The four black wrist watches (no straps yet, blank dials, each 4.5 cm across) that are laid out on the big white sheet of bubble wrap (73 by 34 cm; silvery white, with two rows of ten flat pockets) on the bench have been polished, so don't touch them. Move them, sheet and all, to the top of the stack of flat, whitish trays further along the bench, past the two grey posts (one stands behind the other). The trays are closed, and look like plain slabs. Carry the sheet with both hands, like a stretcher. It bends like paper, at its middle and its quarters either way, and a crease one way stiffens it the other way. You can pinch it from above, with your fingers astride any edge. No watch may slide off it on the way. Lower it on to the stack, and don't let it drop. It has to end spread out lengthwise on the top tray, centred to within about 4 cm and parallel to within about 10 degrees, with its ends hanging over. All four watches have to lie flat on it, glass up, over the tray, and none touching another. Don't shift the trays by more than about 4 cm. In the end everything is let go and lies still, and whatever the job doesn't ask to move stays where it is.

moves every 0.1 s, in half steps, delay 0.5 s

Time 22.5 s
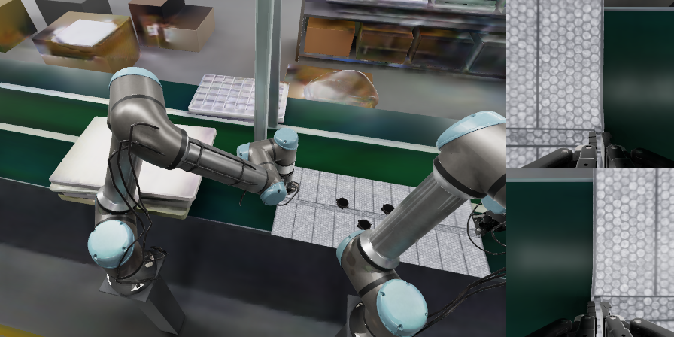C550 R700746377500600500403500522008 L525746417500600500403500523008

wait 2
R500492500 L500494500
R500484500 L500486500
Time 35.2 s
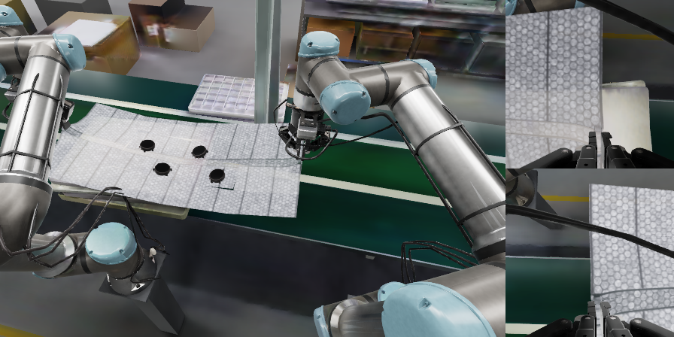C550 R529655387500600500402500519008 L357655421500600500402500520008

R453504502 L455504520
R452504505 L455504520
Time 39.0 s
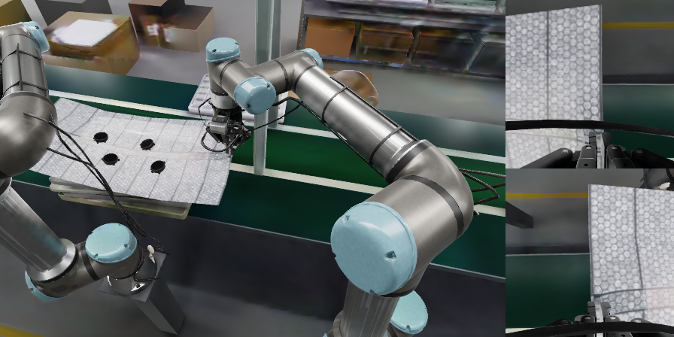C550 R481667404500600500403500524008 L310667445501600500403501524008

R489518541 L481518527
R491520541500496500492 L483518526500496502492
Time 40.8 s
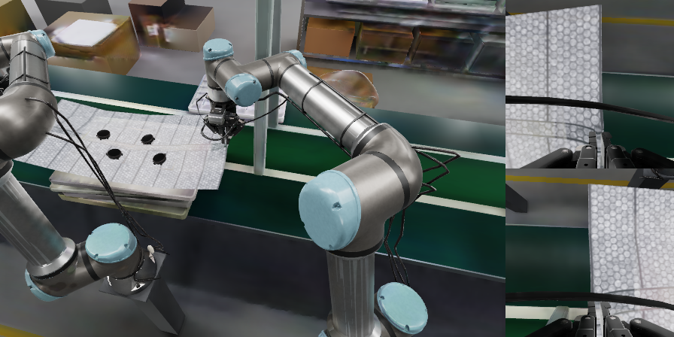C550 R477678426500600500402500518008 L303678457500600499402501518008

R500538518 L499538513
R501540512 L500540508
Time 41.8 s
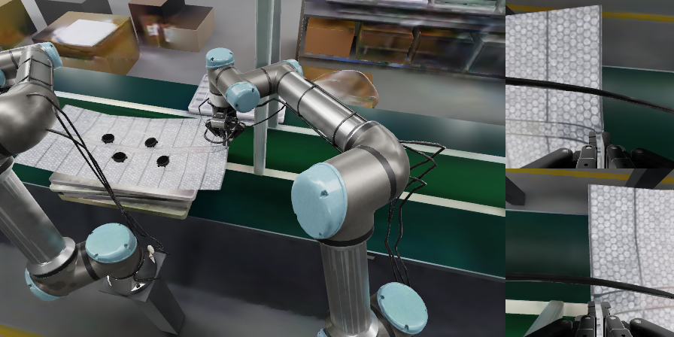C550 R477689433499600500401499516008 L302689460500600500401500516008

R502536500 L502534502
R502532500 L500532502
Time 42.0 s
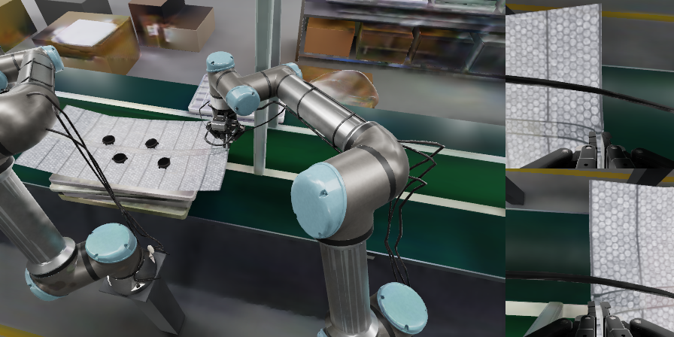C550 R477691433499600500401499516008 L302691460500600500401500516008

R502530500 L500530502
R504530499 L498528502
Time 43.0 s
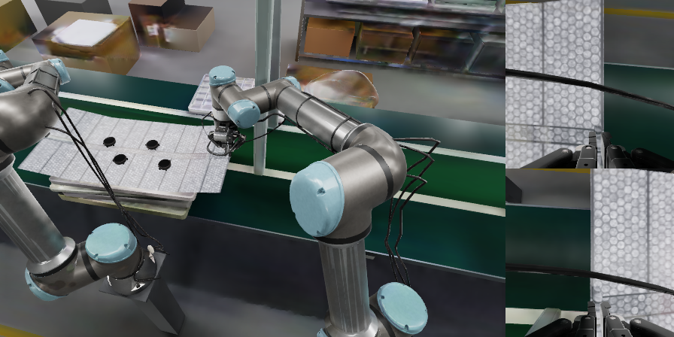C550 R477701433499600500401499516008 L302701460500600500401500516008

R502516500 L500516500
R502514500 L500516500
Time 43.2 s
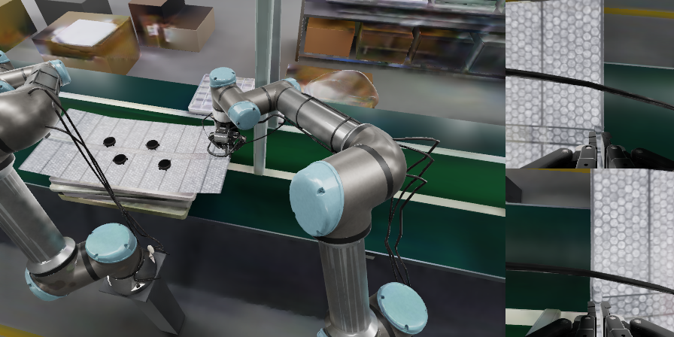C550 R477702433500600500401500516008 L302702461500600500401500516008

R502514500 L500514500
R500512500 L500512502
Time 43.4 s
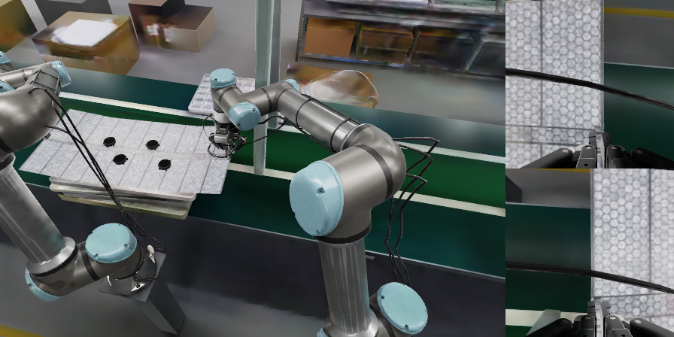C550 R478703433500600500401500516008 L302703461500600500401499516008

R500512500 L500512502
R500510500 L500510502
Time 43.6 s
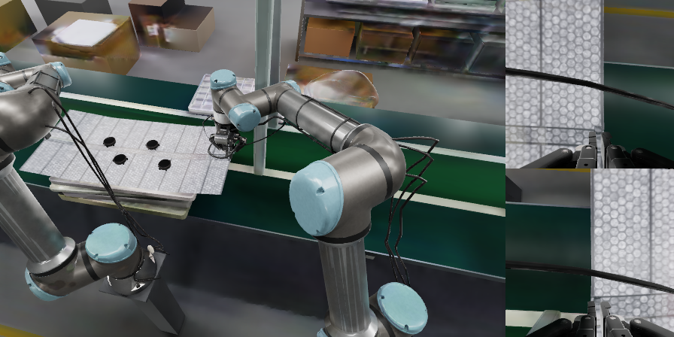C550 R478704432500600500401500516008 L302704461500600501401499516008

R500510500 L500510502
R500510500 L502510502
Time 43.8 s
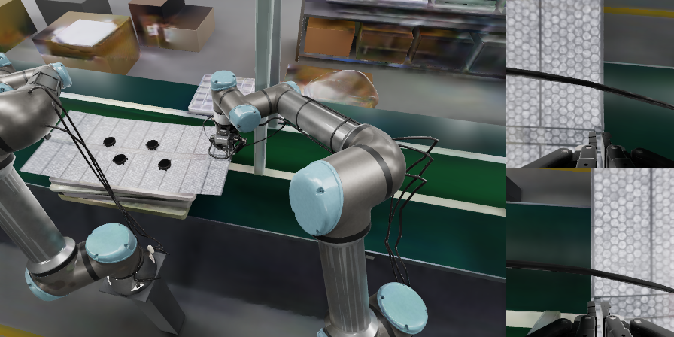C550 R478705432500600500401500516008 L301705461500600501401499516008

R500510500 L502510500
R500510500 L502512500
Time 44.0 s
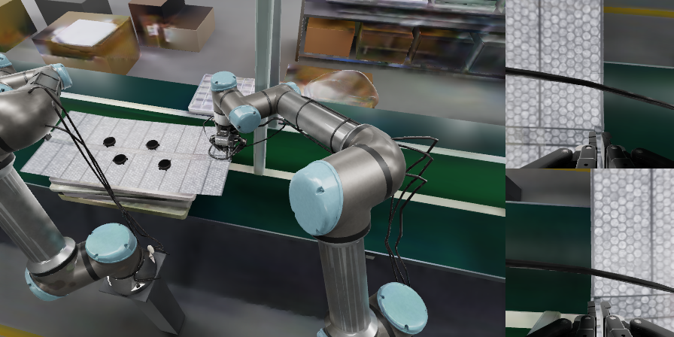C550 R478705433500600500401500516008 L301705461500600500401499516008

R500510500 L502512500
R500510498 L502512500
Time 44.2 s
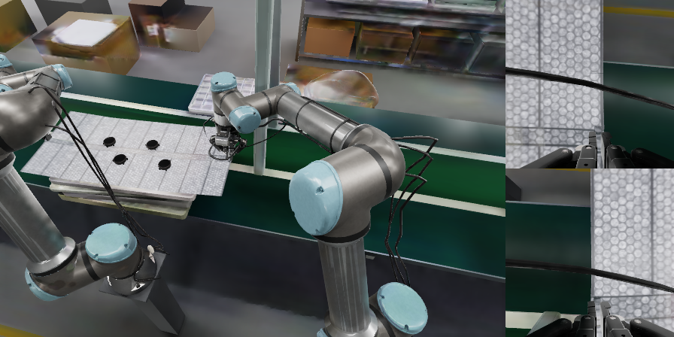C550 R478706433500600500401500516008 L301706461500600500401499516008

R500510498 L502512502
R500510498 L502510502
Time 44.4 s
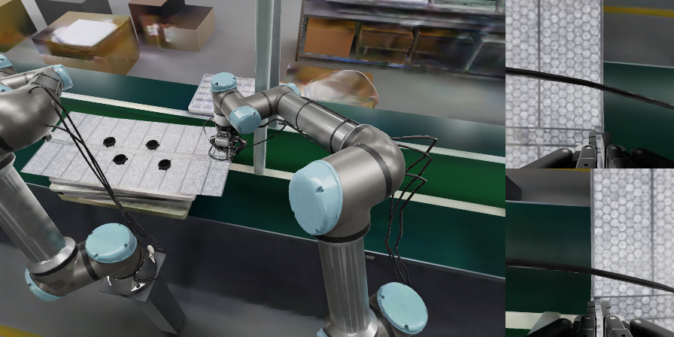C550 R478706433500600500401500516008 L301706461499600501401499516008

R500508498 L502508502
R500506500 L502506502
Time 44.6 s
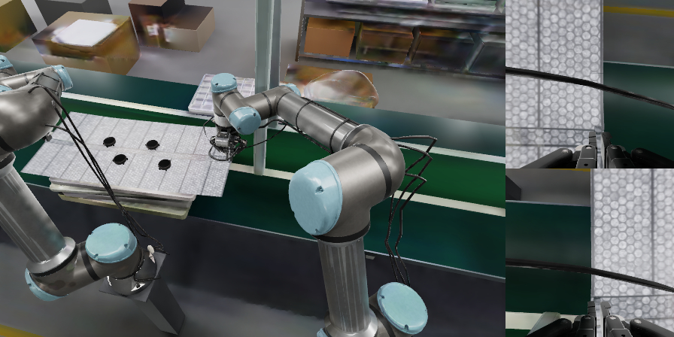C550 R478707433500600500401500516008 L301707461499600501401499516008

L502504502
hold
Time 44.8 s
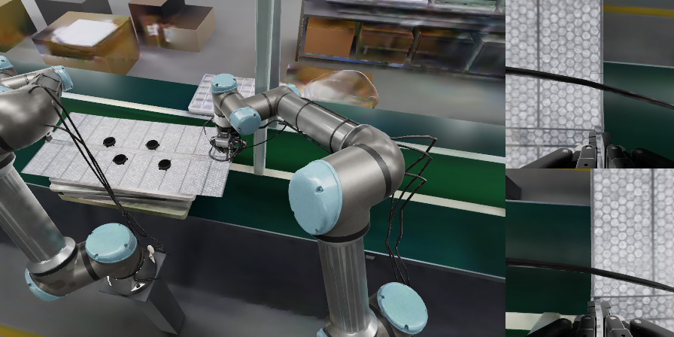C550 R478707433500600500401500516008 L301707461499600501401499516008

hold
hold
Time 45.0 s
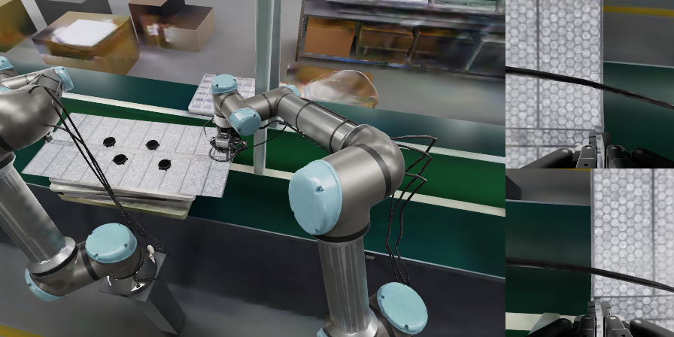C550 R478707432500600500401500516008 L301708461499600500401499516008

hold
hold
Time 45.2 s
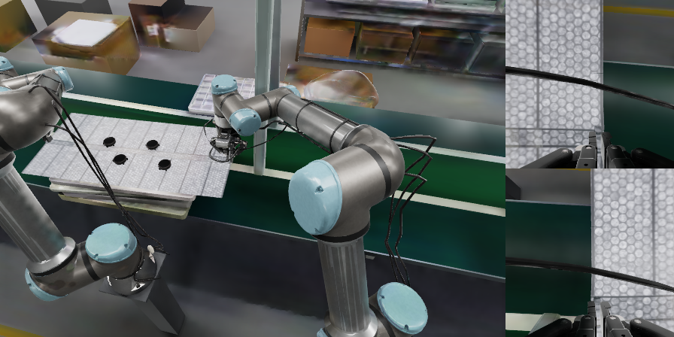C550 R478708432500600500401500516008 L301708461499600500401499516008

R500502500500500498514 L502502502500500498514
R500502498500500500513 L502502502500500498513
R500500498500500500513 L502502502500500498513
R500500498500500500513 L502502502500500498513
R500500498 L500500502500500500510
R500500498
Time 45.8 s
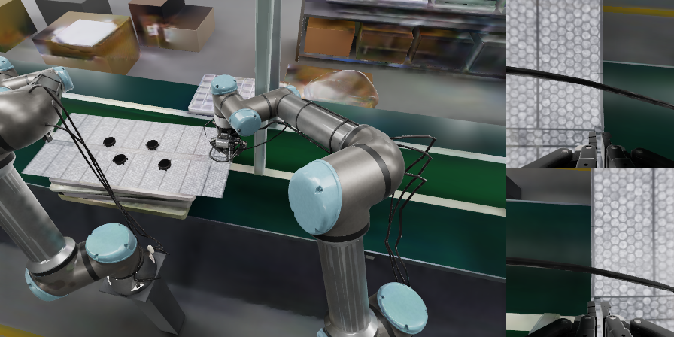C550 R478708432500600500401500516008 L301708461499600500401499516008

hold
hold
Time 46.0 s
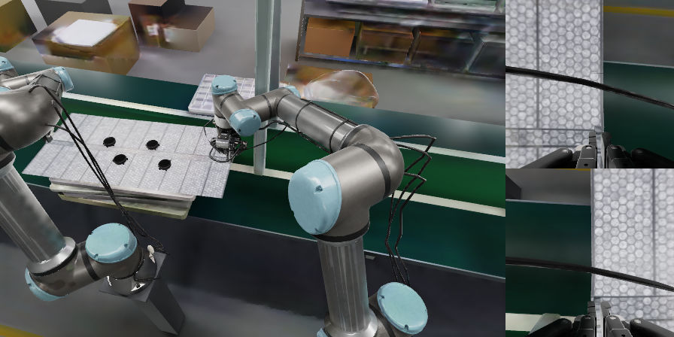C550 R478708433500600500401500516017 L301708460500600500401500516011

hold
hold
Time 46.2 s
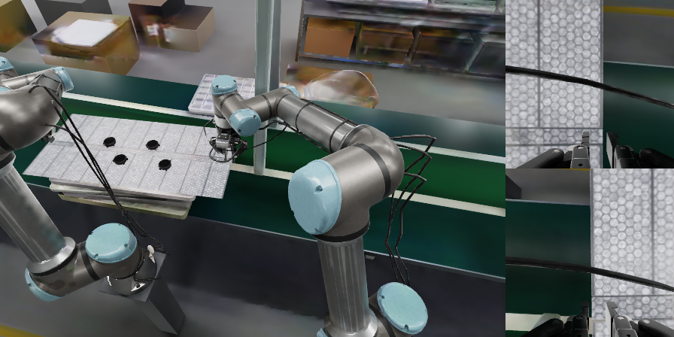C550 R478708432500600500401500516021 L301708461500600500401500516021

hold
hold
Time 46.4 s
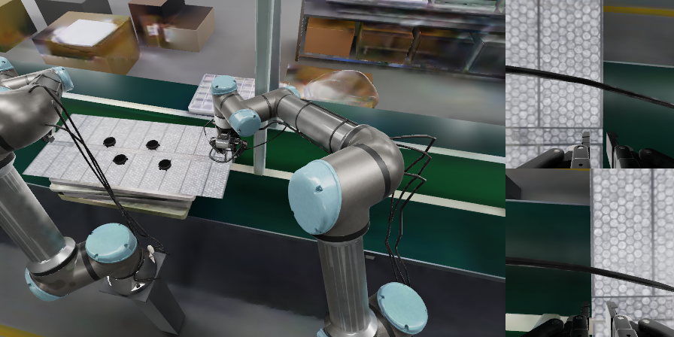C550 R478708432500600500401500516021 L301708461500600500401500516021

R500482500500500500535 L500486500500500500535
R500468502500500500535 L500470500500500500535
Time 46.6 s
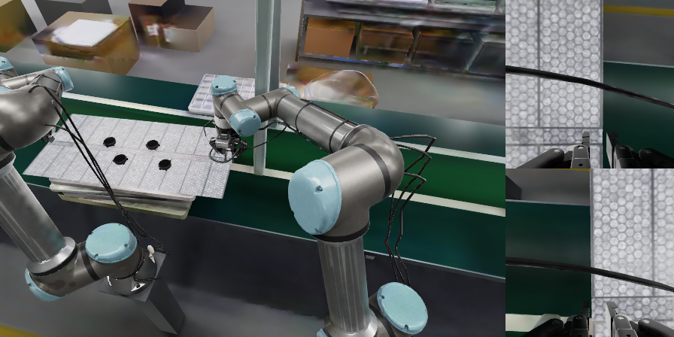C550 R478708432500600500401500516021 L301708461500600500401500516021

R497434488500500500540 L499436486500500500540
R494404475500500500540 L496404472500500500540
R493380461500500500540 L495380458500500500540
R491366451500500500537 L490364449500500500540
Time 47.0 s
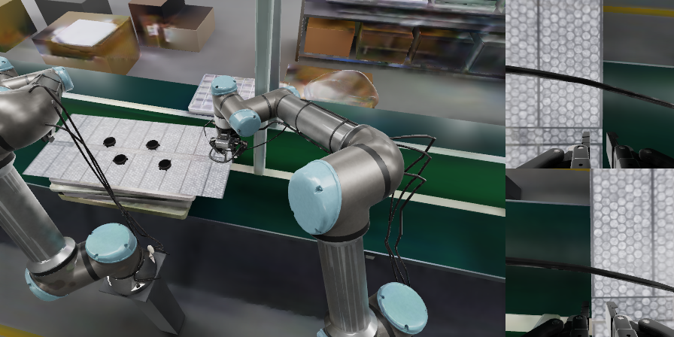C550 R478708432500600500401500516021 L301708461500600500401500516021

R491374453500500500526 L490372449500500500528
R492386457500500500525 L491384453500500500526
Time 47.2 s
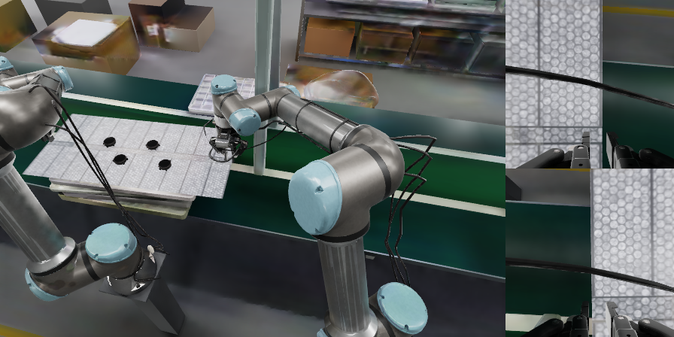C550 R478706432500600500401500516036 L301706461500600500401500516031

R494410466500500500512 L493410463500500500520
R496432474 L495430470500500500507
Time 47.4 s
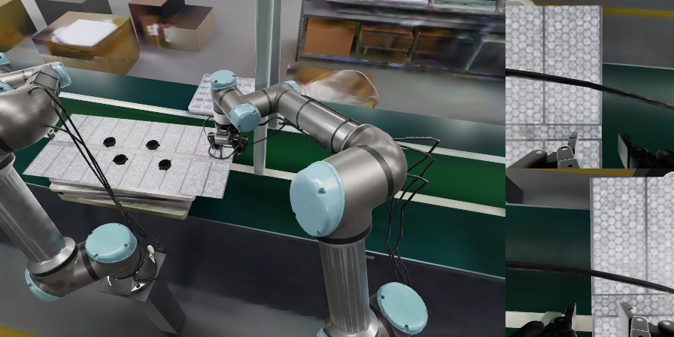C550 R478700430500600500401500516061 L301700459500600500401500516059

R498456484 L498454480
R498474490 L499472486
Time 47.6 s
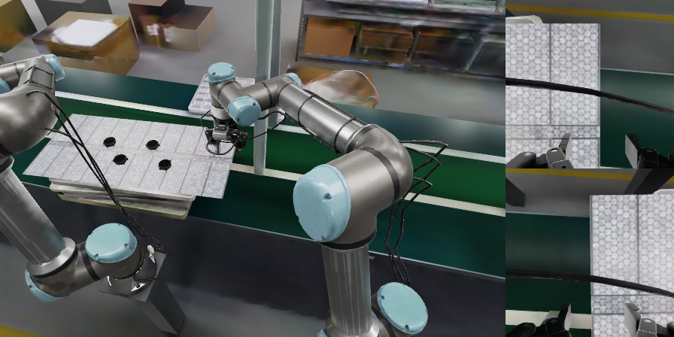C550 R477692427500600500401500516075 L301692456500600500401500516067

R499486494 L498484490
R500492498 L499490494
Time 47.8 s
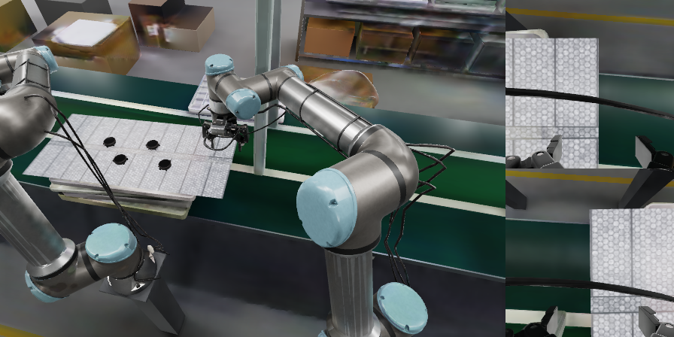C550 R477685425500600500401500516087 L300686454500600500401500516087

R500494500 L499494496
L499494496
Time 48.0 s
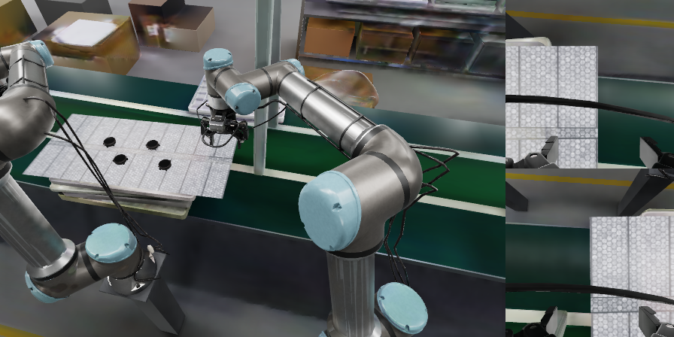C550 R477682423500600500401500516087 L300682452500600500401500516087

L499496496
hold
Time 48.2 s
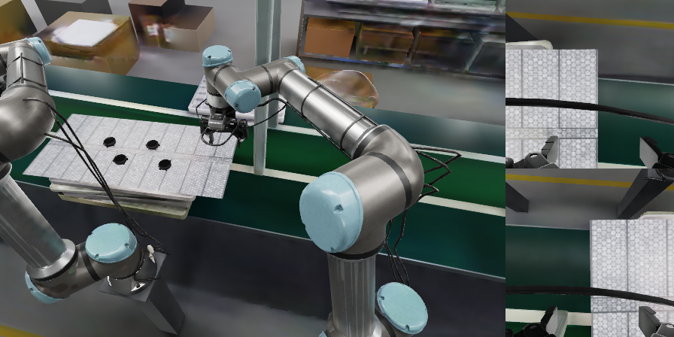C550 R477681423500600499401500516087 L300681452500600500401500516087

hold
hold
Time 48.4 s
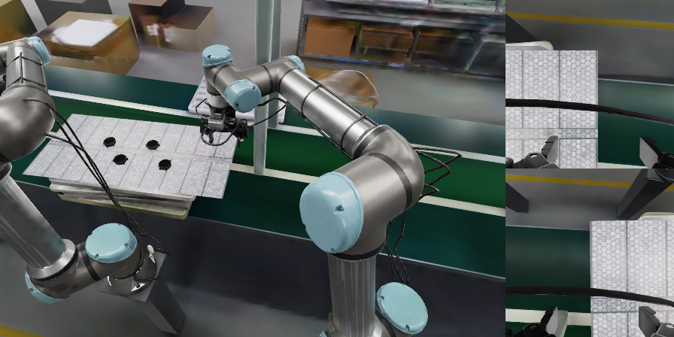C550 R477680423500600499401500516087 L300681452500600500401500516087

hold
hold
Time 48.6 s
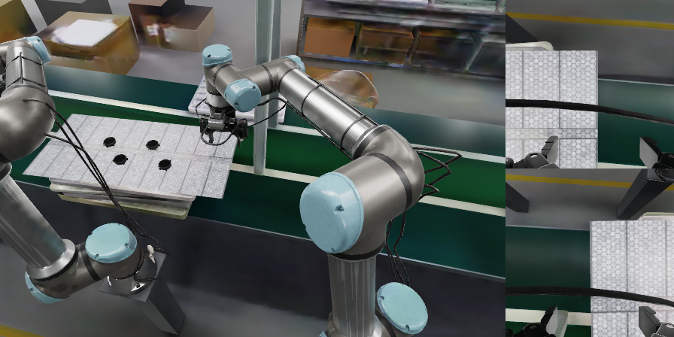C550 R476680423500600500401500516087 L300680451500600500401500516087

hold
hold
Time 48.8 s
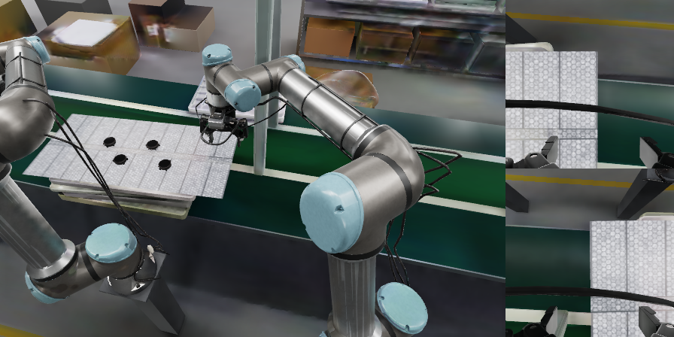C550 R476680423500600500401500516087 L300680451500600500401500516087

hold
hold
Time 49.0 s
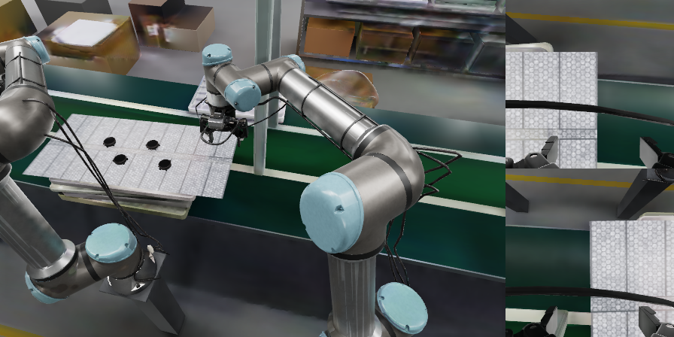C550 R476680423500600500401500516087 L300680451500600500401500516087

hold
hold
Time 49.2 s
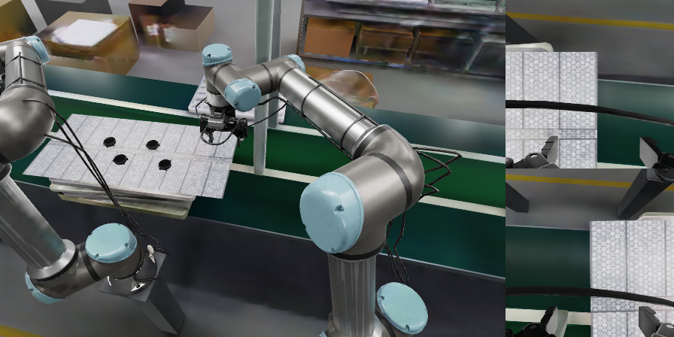C550 R476680423500600500401500516087 L300680451500600500401500516087

hold
hold
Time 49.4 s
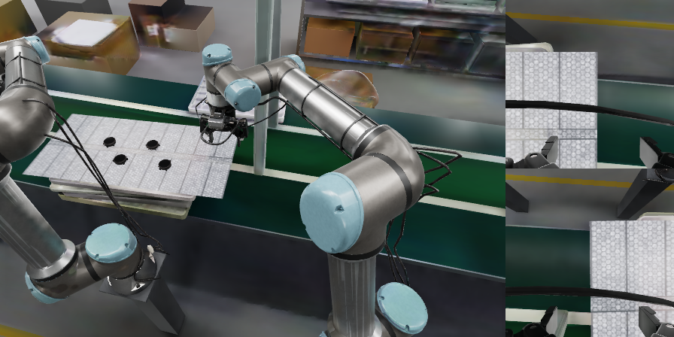C550 R476680423500600500401500516087 L300680451500600500401500516087

hold
hold
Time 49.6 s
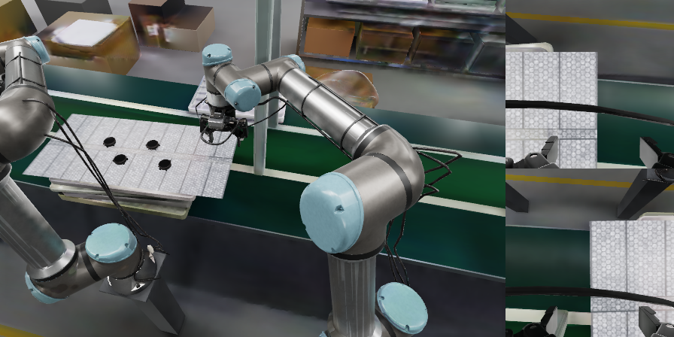C550 R476680423500600500401500516087 L300680451500600500401500516087

hold
hold
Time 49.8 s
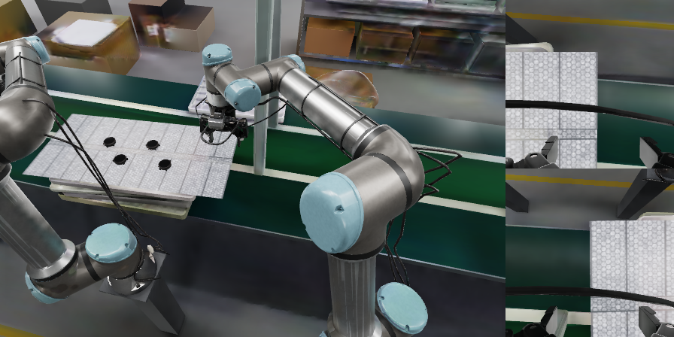C550 R476680423500600500401500516087 L300680451500600500401500516087

done
